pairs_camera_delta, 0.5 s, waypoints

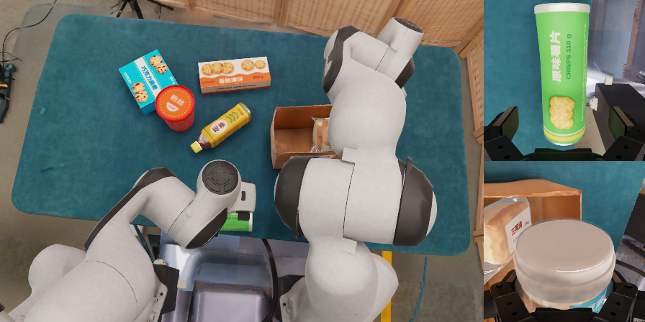R 263 -76 1085, -28 65 71, 8 75 -66, 69. L -74 129 1053, -11 30 95, -4 95 -31, 85. Camera 1194, 1 -30 -95

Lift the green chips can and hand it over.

R: position x=+4 y=-6 z=-9 rotation rx=-0.8 ry=+1.2 rz=+1.8 grip=-40 | L: position x=+10 y=+0 z=-1 rotation rx=+0.4 ry=+0.9 rz=-0.8
